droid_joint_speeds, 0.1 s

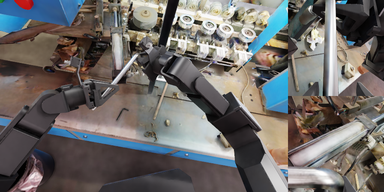R joints -61 19 46 -93 -40 -1 61, 578 0 343, 72 53 -45, 67 -69 27, 15. L joints 61 -49 -57 100 119 -3 -40, 474 101 342, 27 -94 -23, -63 -35 70, 39. Camera 230 88 766, 42 -16 -89, -18 -98 9

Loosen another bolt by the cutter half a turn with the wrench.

[0.00, 0.00, 0.00, 0.00, 0.00, 0.00, 0.00, 1.00, 0.05, 0.03, -0.01, -0.08, 0.05, 0.08, -0.10, 0.66]
